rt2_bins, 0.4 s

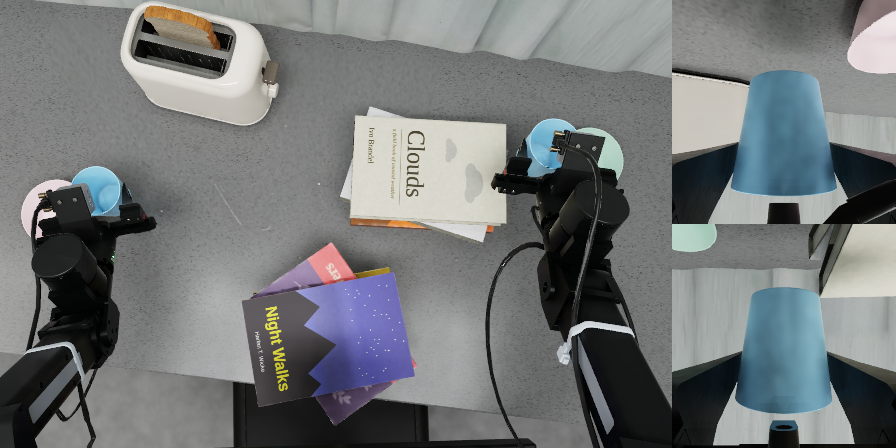R 492 -333 205, 84 -12 -53, 14 99 0, 70. L 440 336 140, 83 16 -53, -18 98 1, 71. Camera 310 -9 961, 10 -2 -99, -1 -100 2

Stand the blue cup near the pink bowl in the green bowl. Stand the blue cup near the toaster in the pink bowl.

0 141 48 112 128 128 89 85 116 198 125 127 127 167 85
